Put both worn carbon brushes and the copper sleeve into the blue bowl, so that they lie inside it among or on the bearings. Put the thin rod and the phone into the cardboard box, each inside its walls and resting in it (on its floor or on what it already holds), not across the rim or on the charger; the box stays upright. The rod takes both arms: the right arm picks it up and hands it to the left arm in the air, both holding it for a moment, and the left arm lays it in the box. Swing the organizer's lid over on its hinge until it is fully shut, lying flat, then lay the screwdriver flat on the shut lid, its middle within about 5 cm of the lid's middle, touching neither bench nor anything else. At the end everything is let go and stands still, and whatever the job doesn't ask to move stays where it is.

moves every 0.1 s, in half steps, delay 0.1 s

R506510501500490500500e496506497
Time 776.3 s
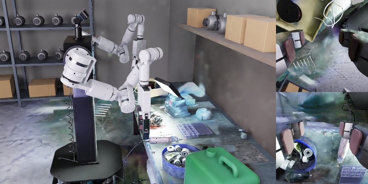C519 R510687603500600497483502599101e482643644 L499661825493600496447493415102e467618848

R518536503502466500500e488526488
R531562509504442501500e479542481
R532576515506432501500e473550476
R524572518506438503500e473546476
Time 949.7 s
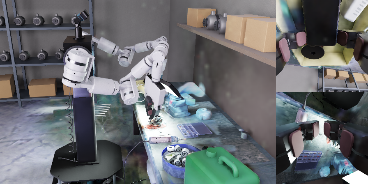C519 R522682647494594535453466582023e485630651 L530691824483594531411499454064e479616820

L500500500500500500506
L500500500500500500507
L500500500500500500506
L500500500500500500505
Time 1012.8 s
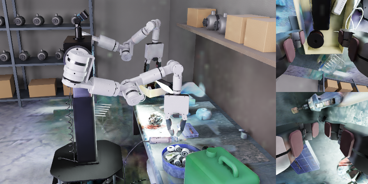C519 R563719656501600500402501518022e487634647 L530667825494599512411500454101e477608831

hold
hold
hold
hold
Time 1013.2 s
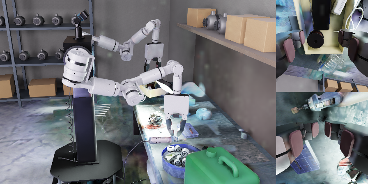C519 R563719656501600500402501518022e487634647 L530667825494599512411500454101e477608831

hold
hold
hold
hold
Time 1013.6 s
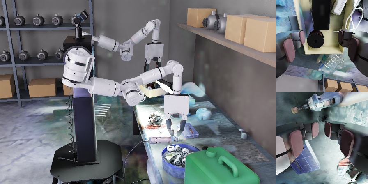C519 R563719656501600500402501518022e487634647 L530667825494599512411500454101e477608831

hold
hold
hold
hold
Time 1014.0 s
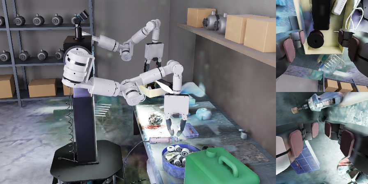C519 R563719656501600500402501518022e487634647 L530667825494599512411500454101e477608831

hold
hold
hold
hold
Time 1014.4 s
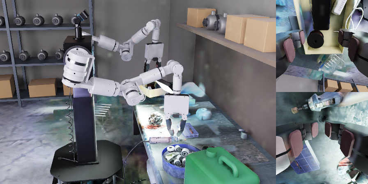C519 R563719656501600500402501518024e487634647 L530667825494599512411500454101e477608831

hold
hold
hold
hold
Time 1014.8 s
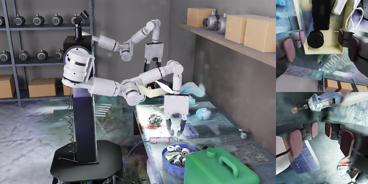C519 R563719656501600500402501518024e487634647 L530667825494599512411500454101e477608831

hold
hold
hold
hold
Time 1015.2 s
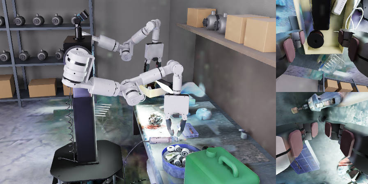C519 R563719656501600500402501518024e487634647 L530667825494599512411500454101e477608831

hold
hold
hold
hold
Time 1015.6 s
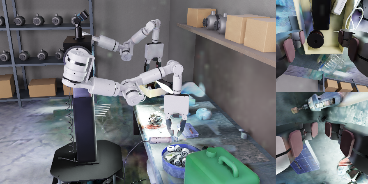C519 R563719656501600500402501518024e487634647 L530667825494599512411500454101e477608831

hold
hold
hold
hold
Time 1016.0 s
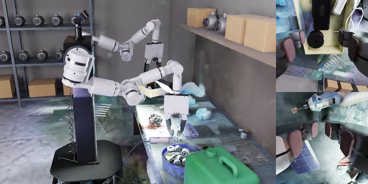C519 R563719656500600500402501518025e487634647 L530667825494599512411500454101e477608831

hold
hold
hold
hold
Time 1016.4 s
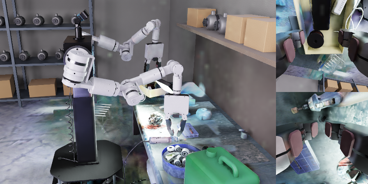C519 R563719656500600500402501518025e487634647 L530667825494599512411500454101e477608831

hold
hold
hold
hold
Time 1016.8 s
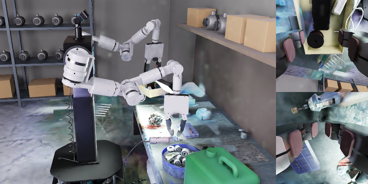C519 R563719656500600500402501518025e487634647 L530667825494599512411500454101e477608831

hold
hold
hold
hold
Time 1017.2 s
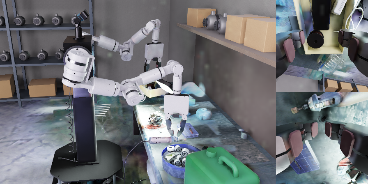C519 R563719656500600500402501518025e487634647 L530667825494599512411500454101e477608831

hold
hold
hold
hold
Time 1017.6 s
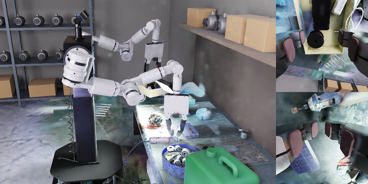C519 R563719656500600500402500518025e487634647 L530667825494599512411500454101e477608831

hold
hold
hold
hold
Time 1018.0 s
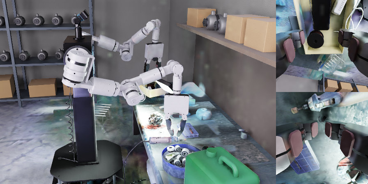C519 R563719656500600500402500518026e487634647 L530667825494599512411500454101e477608831

hold
hold
hold
hold
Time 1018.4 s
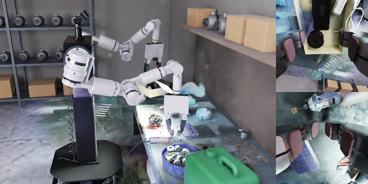C519 R563719656500600500402500518027e487634647 L530667825494599512411500454101e477608831

hold
hold
hold
hold
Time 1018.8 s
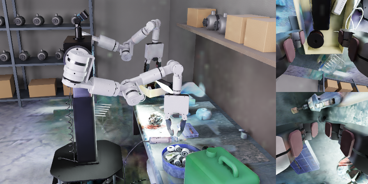C519 R563719656500600500402500518026e487634647 L530667825494599512411500454101e477608831

hold
hold
hold
hold
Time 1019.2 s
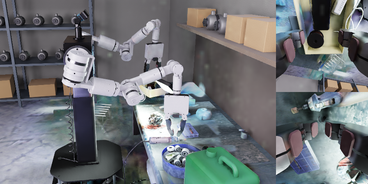C519 R563719656500600500402500518026e487634647 L530667825494599512411500454101e477608831

hold
hold
hold
hold
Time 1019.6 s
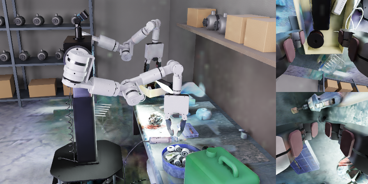C519 R563719656500600500402500518027e487634647 L530667825494599512411500454101e477608831

hold
hold
hold
R500502498
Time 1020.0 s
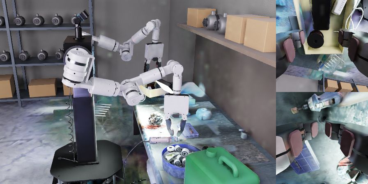C519 R563719656500600500402500518029e487634647 L530667825494599512411500454101e477608831

R498504498
R498504498500498500505
R498504498500498500507e494492513
R498504498e494490515
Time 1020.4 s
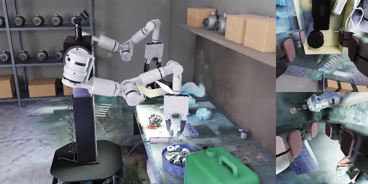C519 R563719655501600499402501518026e486634648 L530667825494599512411500454101e477608831

R495506505
R498504500500498500506
R498504498
R498504498
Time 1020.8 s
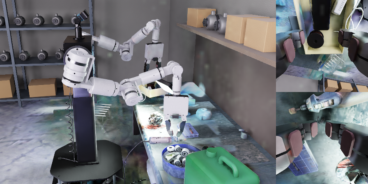C519 R562720656500600500401500517025e485634649 L530667825494599512411500454101e477608831

R498504498
R500504498500498500505
R499504496
R498504498
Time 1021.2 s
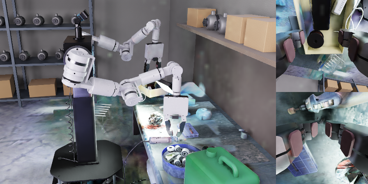C519 R562721655500600500401500516024e485634649 L530667825494599512411500454101e477608831

R498504498500498500505
R498504498
R498504498
R500504498
